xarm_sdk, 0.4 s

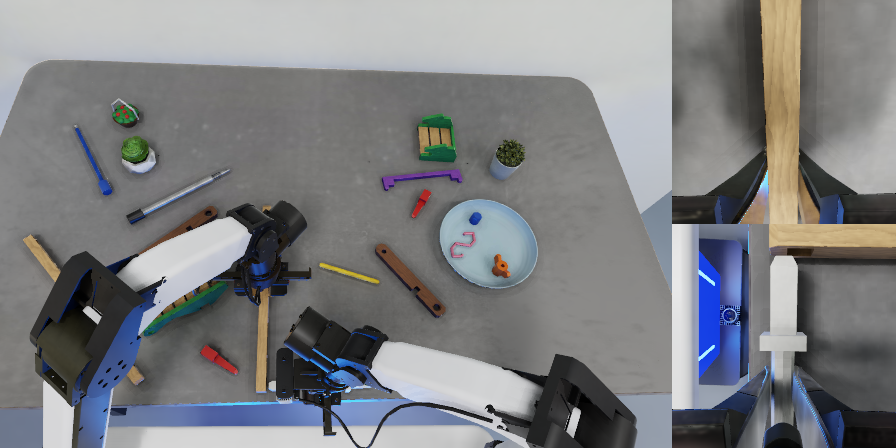R 146 -25 21, -2 25 -97, 100 4 -1, 13. L 308 65 16, 0 -1 -100, 4 -100 1, 16. Camera 3 -1 842, 48 -7 -88, -1 -100 8
right.set_servo_cartesian([145.9, -24.6, 21.3, -179.4, -14.7, 91.9])
right.set_gripper_position(127)
left.set_servo_cartesian([308.2, 64.9, 15.6, 179.7, 0.2, 2.1])
left.set_gripper_position(159)

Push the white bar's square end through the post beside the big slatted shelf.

right.set_servo_cartesian([147.9, -24.4, 15.2, -179.8, -14.4, 91.7])
right.set_gripper_position(0)
left.set_servo_cartesian([308.2, 64.8, 15.6, 179.8, 0.3, 2.1])
left.set_gripper_position(0)
